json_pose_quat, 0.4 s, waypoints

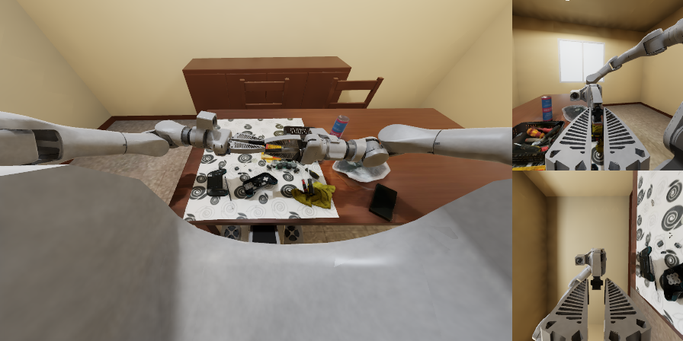R 140 -13 231, 5 100 2, 1 2 -100, 35. L 144 11 232, -18 -98 -2, -98 17 1, 23. Base. Head 0 51. Camera -237 25 560, 64 1 -77, 0 -100 -1
{"right": {"position": [0.140, -0.013, 0.231], "rotation": [0.715, -0.699, 0.014, -0.020], "gripper": 0.035}, "left": {"position": [0.144, 0.011, 0.232], "rotation": [0.538, 0.462, -0.546, 0.447], "gripper": 0.023}, "base": [0.000, 0.000, 0.000], "head": [0.000, 0.883]}

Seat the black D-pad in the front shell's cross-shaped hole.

{"right": {"position": [0.140, -0.012, 0.231], "rotation": [0.715, -0.699, 0.015, -0.020], "gripper": 0.020}, "left": {"gripper": 0.018}, "head": [0.000, 0.881]}
